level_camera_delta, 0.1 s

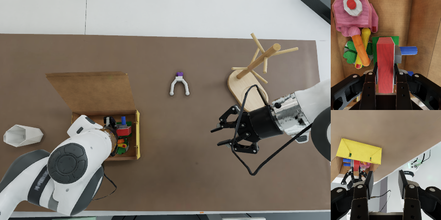R 171 509 -1, -64 73 -26, 41 3 -91, 40. L -174 655 14, -1 98 19, -6 -19 98, 28. Camera 751, 2 99 15, 100 -2 0

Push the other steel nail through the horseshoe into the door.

R500500500500500500499 L505495512503501499472
